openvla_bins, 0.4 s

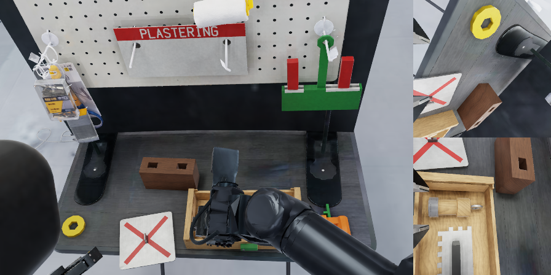R 12 190 887, -9 29 95, 99 12 6, 40. L -257 265 925, 49 -36 79, 64 -47 -61, 64. Camera 883, -12 -63 -76

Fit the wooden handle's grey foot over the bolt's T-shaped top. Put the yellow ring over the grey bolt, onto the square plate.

128 128 128 128 128 128 99 107 113 136 124 103 179 157
